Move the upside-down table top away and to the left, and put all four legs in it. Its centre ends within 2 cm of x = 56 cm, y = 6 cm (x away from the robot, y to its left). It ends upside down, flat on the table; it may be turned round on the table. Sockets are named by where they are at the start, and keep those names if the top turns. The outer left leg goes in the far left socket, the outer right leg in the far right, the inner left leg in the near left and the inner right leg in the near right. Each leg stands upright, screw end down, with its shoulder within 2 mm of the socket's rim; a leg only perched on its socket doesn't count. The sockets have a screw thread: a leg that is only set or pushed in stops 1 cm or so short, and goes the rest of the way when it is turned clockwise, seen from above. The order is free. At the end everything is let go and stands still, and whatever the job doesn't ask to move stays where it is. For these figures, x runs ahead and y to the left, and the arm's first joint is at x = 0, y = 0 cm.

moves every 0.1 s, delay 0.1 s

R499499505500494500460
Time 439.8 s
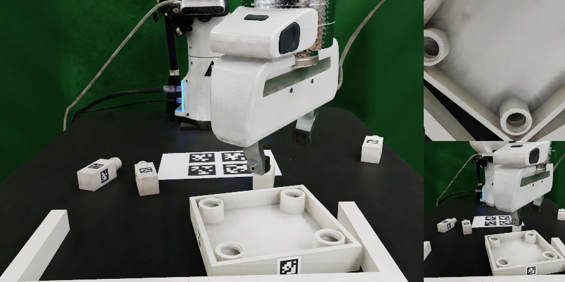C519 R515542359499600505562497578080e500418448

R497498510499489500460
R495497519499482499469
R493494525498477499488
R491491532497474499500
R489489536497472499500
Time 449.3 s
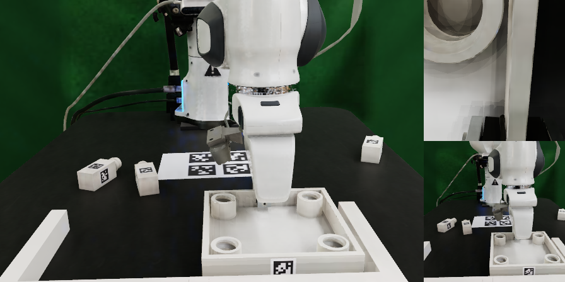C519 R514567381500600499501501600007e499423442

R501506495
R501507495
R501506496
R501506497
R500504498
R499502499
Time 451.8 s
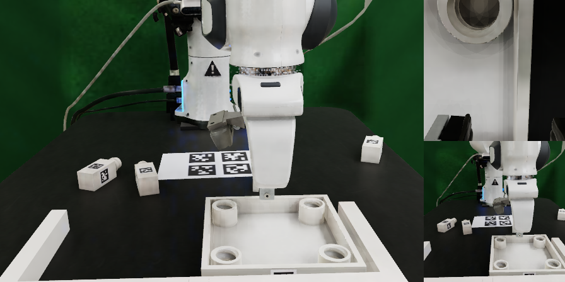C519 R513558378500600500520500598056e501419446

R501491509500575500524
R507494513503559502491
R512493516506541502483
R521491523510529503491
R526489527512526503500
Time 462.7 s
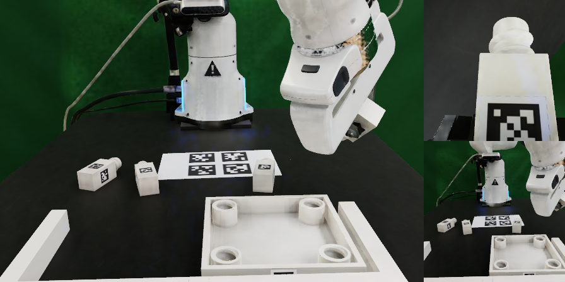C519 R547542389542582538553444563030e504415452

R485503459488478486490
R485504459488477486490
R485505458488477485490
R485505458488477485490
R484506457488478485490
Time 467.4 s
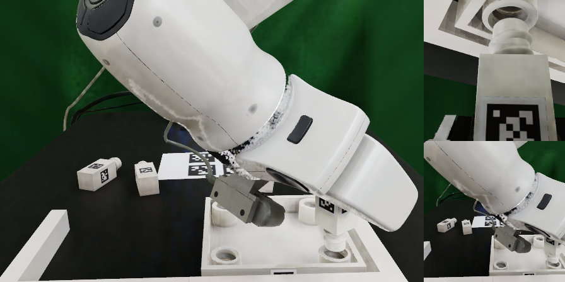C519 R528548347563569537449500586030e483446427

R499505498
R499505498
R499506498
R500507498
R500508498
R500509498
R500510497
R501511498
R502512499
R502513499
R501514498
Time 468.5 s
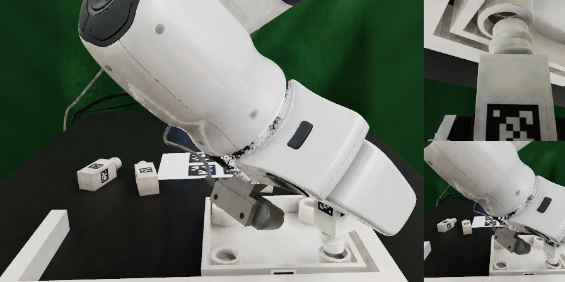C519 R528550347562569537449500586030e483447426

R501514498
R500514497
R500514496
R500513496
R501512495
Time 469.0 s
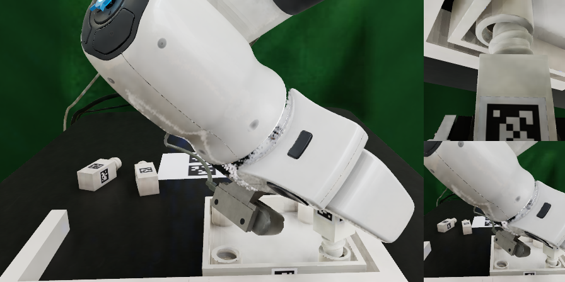C519 R528551348562569538449499586030e483447426

R501511495
R501511495
R501511495
R501511495
R501510496
R500509497
R499505497
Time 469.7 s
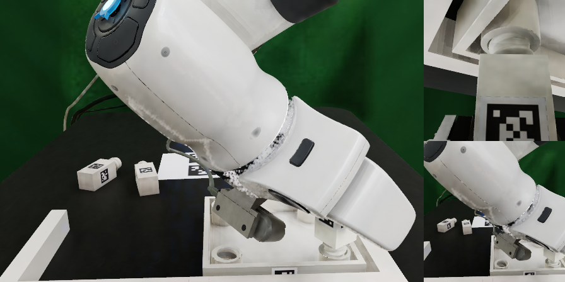C519 R529554347562569537450499586030e483448426

R499502497
R499500497
R499501498
hold
hold
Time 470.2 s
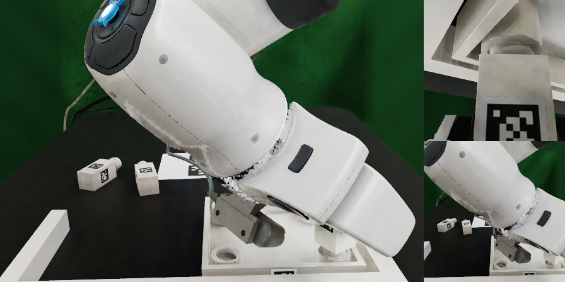C519 R528554347562569536449500586030e483449425

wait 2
R500501500500500500514
R500501500500500500511
R500501500500500500509
hold
R501497500
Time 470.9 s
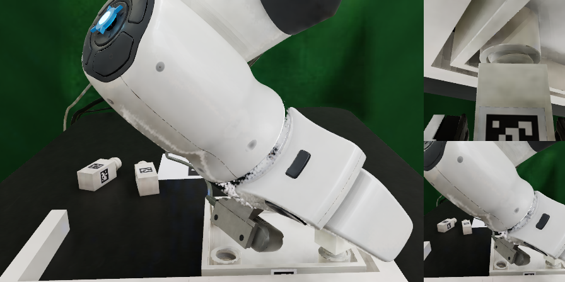C519 R528555347562569536449500586040e484450425

R501496500
R501496500496500507540
R501496501493500514540
R500495503490500519525
R500492508489500523506
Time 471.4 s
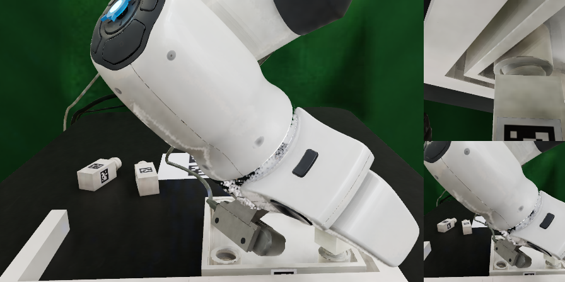C519 R528556344556576532449502586079e486448426

R499490512489501524500
R496489515488502525500
R494490516488502525500
R493491517488502524500
R493492517488503524500
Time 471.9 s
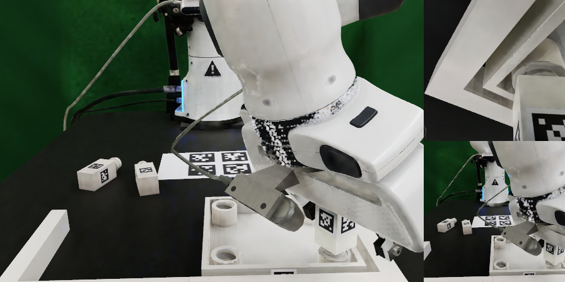C519 R529555342531594517447502585079e496439429

R493492516488503524500
R492492516488503523500
R493492516488503523500
R493492516491484515500
R493493515494464508500
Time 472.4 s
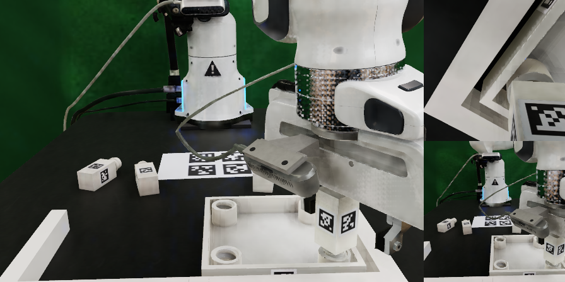C519 R529555343503600502444500583079e505433433

R492494514498448503500
R490495512499441500500
R491496512500437499500
R493496512501435498500
R495497512501434498500
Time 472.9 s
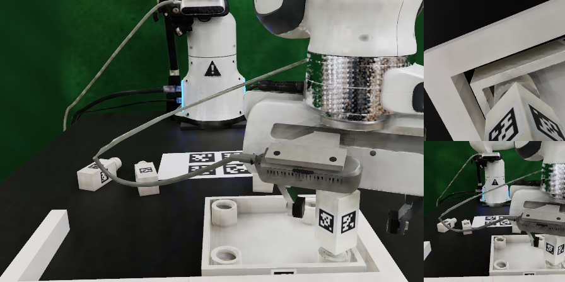C519 R528554344499600500403499522079e503432434

R497498511501434499500
R498499511502444499500
R499500511502454499500
R499502511502471499500
R498502511503484499500
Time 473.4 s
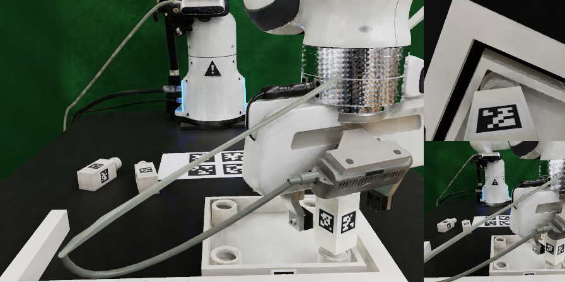C519 R528552344499600498411498455079e497432434

R498502511503493499500
R498502511503497499500
R498502511
R498502511
R498502510
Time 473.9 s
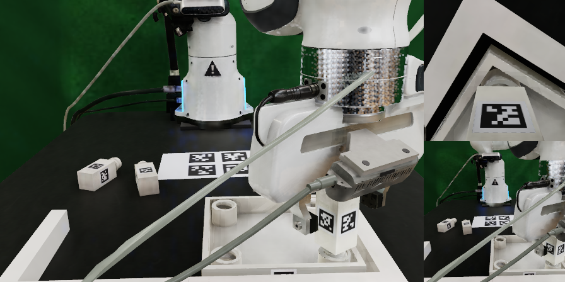C519 R528553345500600499414499449079e495432434

R498500507
R499499504
R500498502
R500498501
R500498501
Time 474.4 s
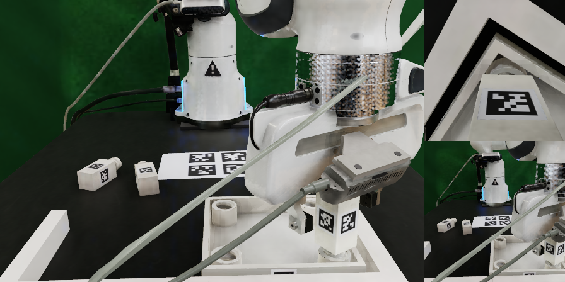C519 R527553346501600501414501449079e494432434

R500498500
R499498500
R499498500
R499498500
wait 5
R500500500500500500460
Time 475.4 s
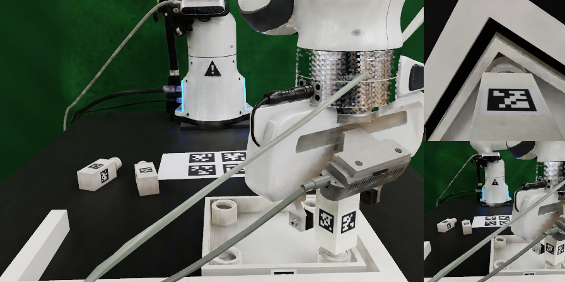C519 R527553346500600501414501449079e494432434

R500500500500500500460
R500500500500500500461
R500500500500500500481
R500500500500501500493
hold
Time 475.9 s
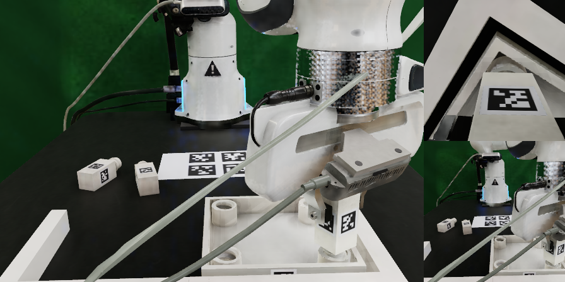C519 R527553346500600501414501449030e494432434

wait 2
R500502500500506501506
R501504499500512502500
R501504499500525502500
R501504499500535501500
R501504499500552500500
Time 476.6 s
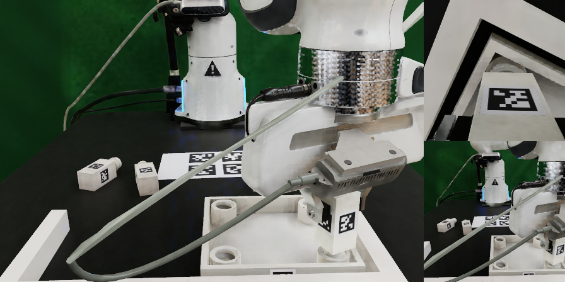C519 R527553346498600500406498467030e496431435

R500504499499564498500
R501505499499573498500
R501505499498576498500
R502505499498578497500
R502505499498578497500
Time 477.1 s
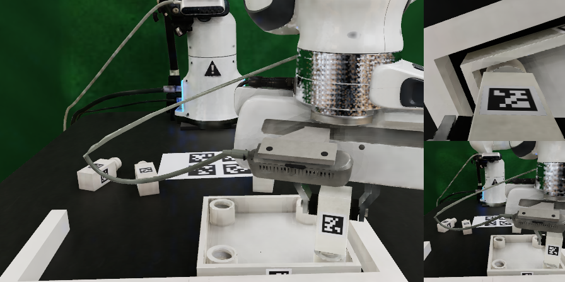C519 R527553346499600501415498552030e502430435

R502505500498579497500
R503504500498579498500
R503504500497579498500
R503504500497579498500
R503504501497579498500
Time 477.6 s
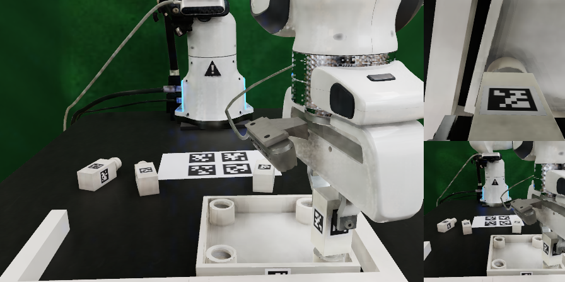C519 R527554346500600500499500600030e509430437

R503504501497578498500
R503503500498578498500
R503503500498578498500
R503503499497579498500
R503504499497579499500
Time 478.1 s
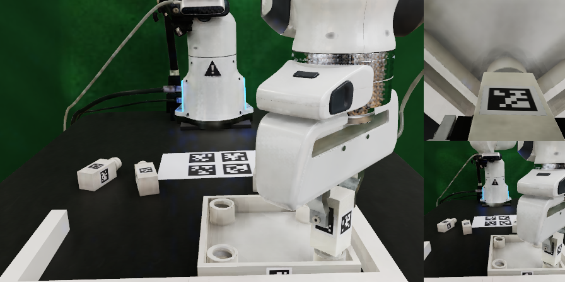C519 R527554347500600499584501554030e517430439

R503505498497579499500
R503506497497578499500
R503507495498578499500
R502508495498578499500
R502509494499578500500
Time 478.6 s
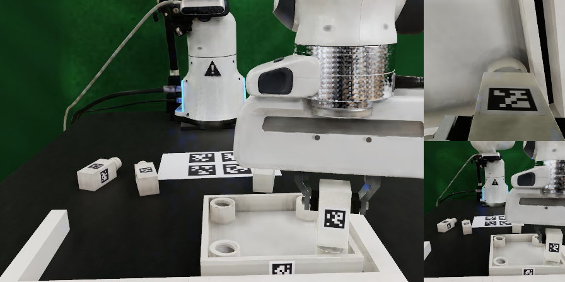C519 R527553348499600497590499457030e525430442

R502509494500578500500
R503509493500574500500
R503509491499571500500
R504509490499562500500
R504509489499555500500
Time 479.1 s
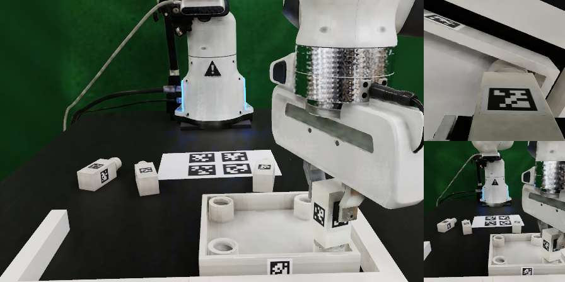C519 R527553349498600498517499402030e533432444

R504509489500545500500
R503508489500537500500
R503507489500523500500
R504507490500513500500
R504507490500506500500
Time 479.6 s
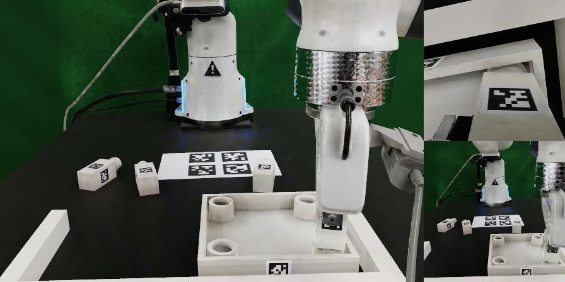C519 R526554349497600499474499403030e537434444

R504506490
R504506490
R505506491
R504506491
R503505494
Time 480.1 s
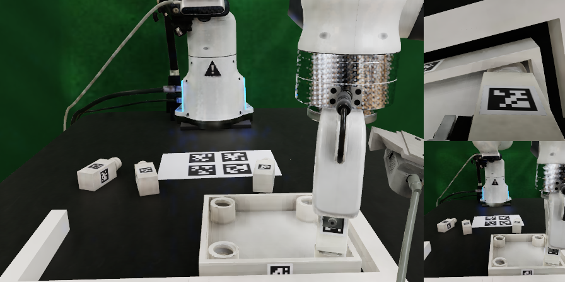C519 R527555347498600500471499404030e537436444

R501503496500500501535
R500501498500500500535
R500501501500500500523
R499500502
R499500502
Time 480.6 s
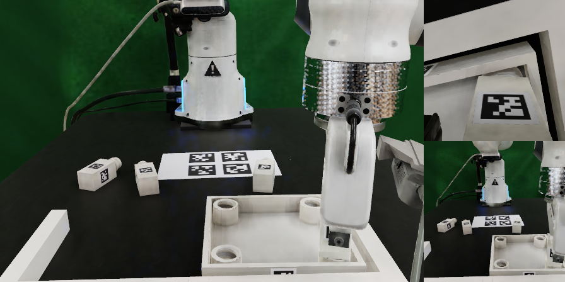C519 R528556346497600499471498404065e538438443

R499499502
R499499502
R499499502
R499499502
R500499502
R500499502
R500499502
R500499502
R500499502
R500499502
R500499502
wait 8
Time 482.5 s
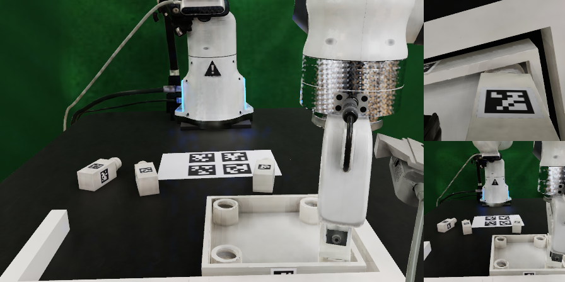C519 R527555346497600499471499404065e538437443

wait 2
R500495500500499500495
R500490500500499500495
R499481502501495498500
R498473505502491496500
R496467510505485493500
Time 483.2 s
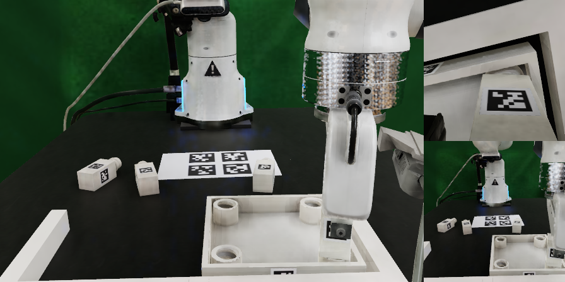C519 R529552346499600499474499403061e536434444

R493464515507481491500
R490465520508478490500
R489468525508477489500
R490475530508476488500
R491480534508476488500
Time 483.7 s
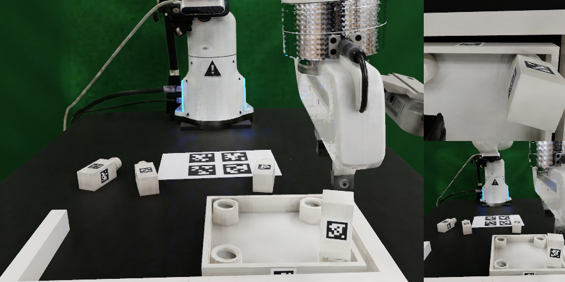C519 R527541352511599508501508400061e529426448

R491485536508476488500
R490489537508476489500
R490493538508476489500
R489495538508476489500
R489499537508476489500
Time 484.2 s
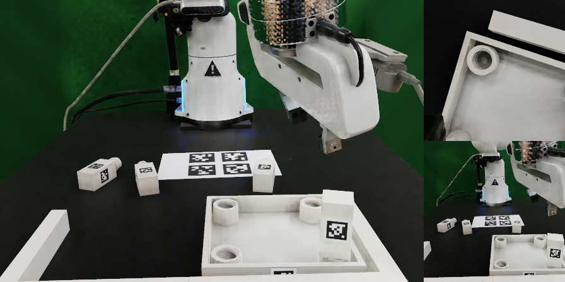C519 R524537366521595523533515407061e520419451

R488501536508476489500
R487503536507476489500
R487505535507476489500
R487507535507476489500
R487509534508476490500
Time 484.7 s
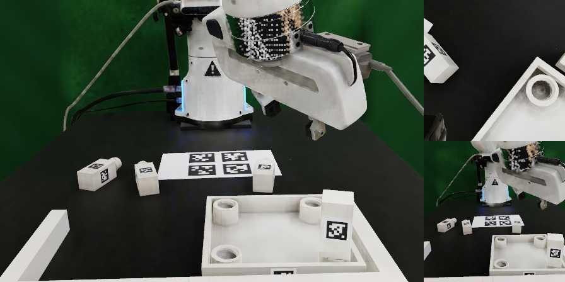C519 R521538379526588539562515423061e516417452

R487511532508477490500
R488513531508477490500
R487516530508477490500
R487519528508476490500
R489516518506483494500
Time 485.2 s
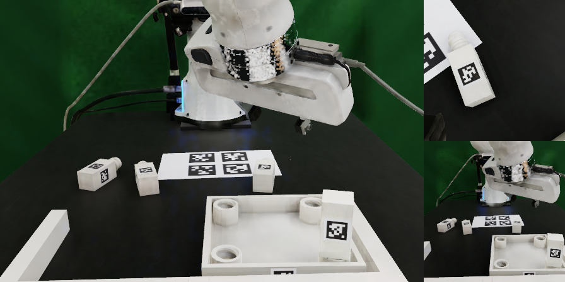C519 R519542393526580554584509446061e514417451

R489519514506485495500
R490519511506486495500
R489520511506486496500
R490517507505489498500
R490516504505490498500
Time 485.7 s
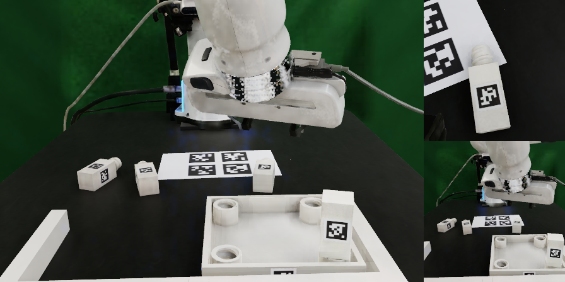C519 R518547399522576562593503463061e514419449

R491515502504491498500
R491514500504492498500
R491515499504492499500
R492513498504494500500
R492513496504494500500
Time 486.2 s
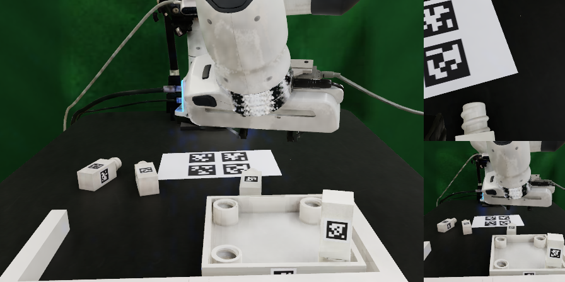C519 R517550402519573565596500472061e515421447

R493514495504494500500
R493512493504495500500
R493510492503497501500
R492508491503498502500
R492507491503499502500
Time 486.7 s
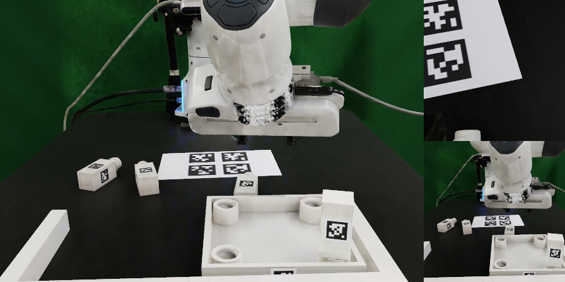C519 R517552403518572567597498476061e516423445

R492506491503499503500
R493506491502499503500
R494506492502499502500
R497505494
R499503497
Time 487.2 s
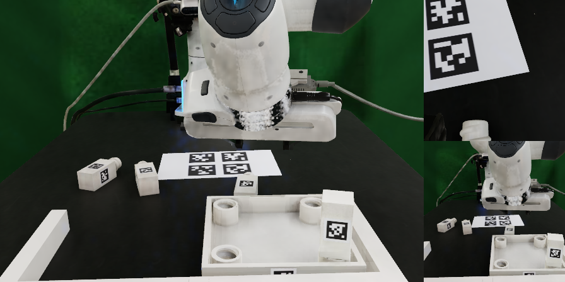C519 R516553401516571569597499478061e516424443

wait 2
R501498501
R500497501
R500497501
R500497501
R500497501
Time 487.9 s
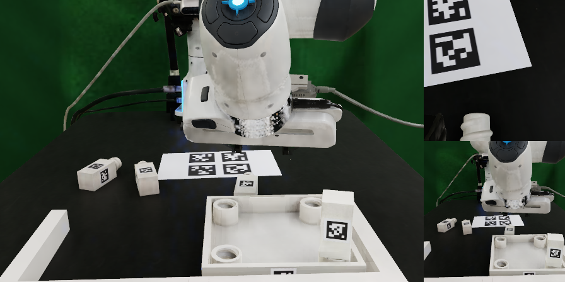C519 R515554400516570569598500478061e516426442

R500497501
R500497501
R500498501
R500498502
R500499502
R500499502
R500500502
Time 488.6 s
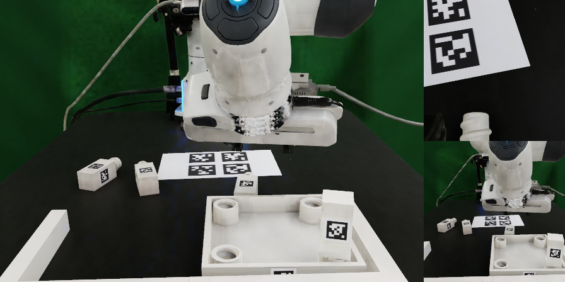C519 R516553400516570569597500478061e516425442

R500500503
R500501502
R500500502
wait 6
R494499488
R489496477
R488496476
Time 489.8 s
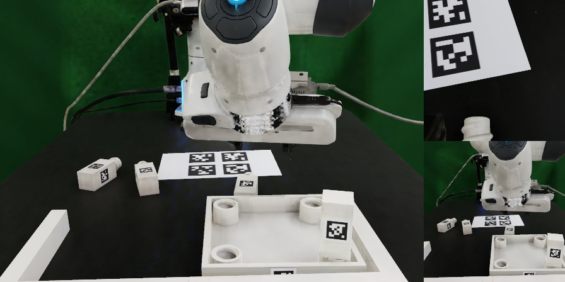C519 R515553400516571569597500478061e515425442

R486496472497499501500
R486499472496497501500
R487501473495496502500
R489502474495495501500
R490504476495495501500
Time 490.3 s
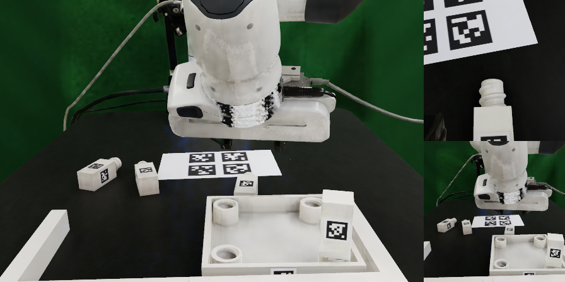C519 R511550392514575565598500479061e514425442

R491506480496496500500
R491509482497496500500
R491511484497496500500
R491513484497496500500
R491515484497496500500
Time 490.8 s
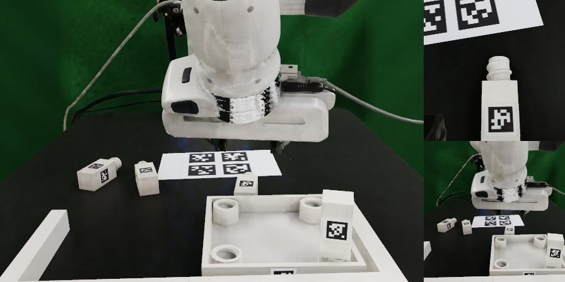C519 R509550389512578562598500481061e514425442

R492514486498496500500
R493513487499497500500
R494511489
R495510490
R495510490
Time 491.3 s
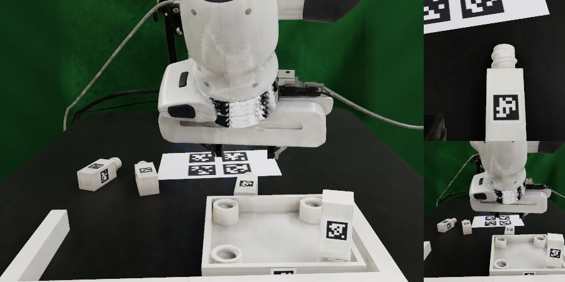C519 R508551387511578561598501482061e514426441

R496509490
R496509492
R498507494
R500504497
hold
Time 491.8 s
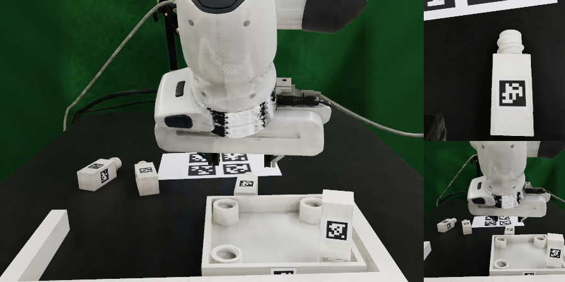C519 R507554385509579561599501484061e514428439

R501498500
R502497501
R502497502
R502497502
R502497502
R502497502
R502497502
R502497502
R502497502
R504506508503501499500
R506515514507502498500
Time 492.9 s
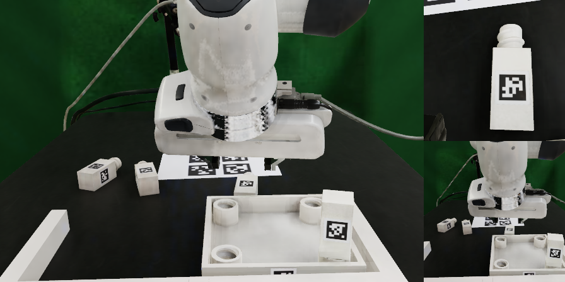C519 R507554385509578561599500484061e515430438

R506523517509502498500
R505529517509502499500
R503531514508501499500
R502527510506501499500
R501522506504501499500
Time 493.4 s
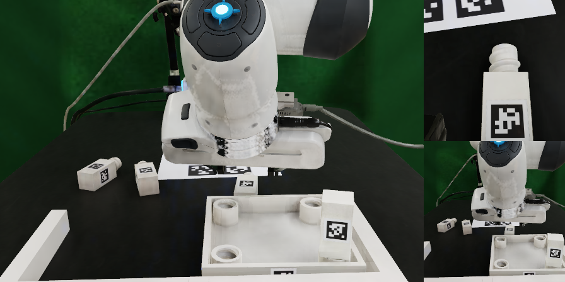C519 R509560391512572568598501482061e516432436

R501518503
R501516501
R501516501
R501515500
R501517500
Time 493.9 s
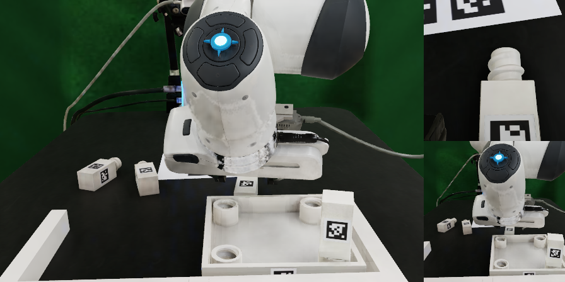C519 R509563393513571570598501481061e516435434

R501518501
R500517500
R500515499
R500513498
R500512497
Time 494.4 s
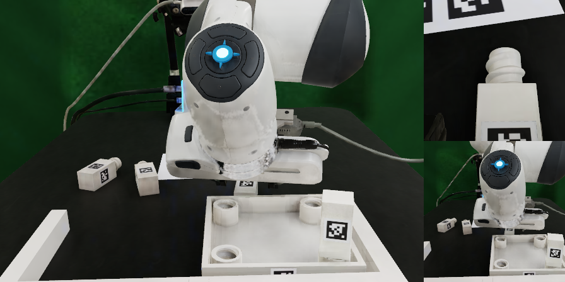C519 R509565394513570570598501481061e516436433

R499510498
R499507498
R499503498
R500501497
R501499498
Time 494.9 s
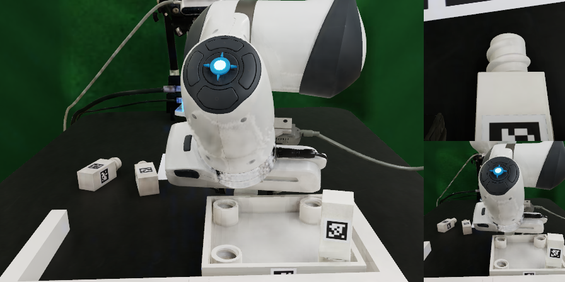C519 R509568393513571569598500481061e516437432

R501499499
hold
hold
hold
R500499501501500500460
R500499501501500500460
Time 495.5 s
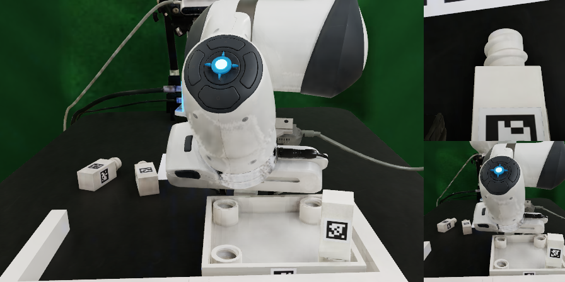C519 R509567393513571569598500481046e516437432

R500499501501500500460
R500499501501500500471
R500499501501500500471
R500499501501500500471
R500493501
R500487500
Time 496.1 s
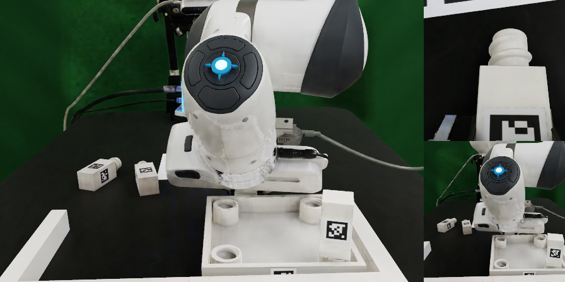C519 R509567393513571569598500481030e516437433

R500477499496497498490
R500467499491494496490
R499457499486489492490
R498451502482486491490
R498448506479484490490
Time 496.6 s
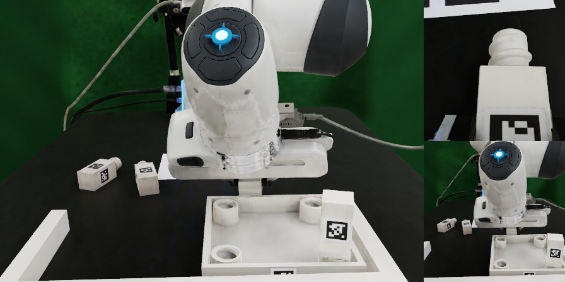C519 R510560390514575564599491488030e514431437

R499448508477484490490
R500449510477483490490
R501451511477483490490
R502453510477483490490
R503454509477483489490
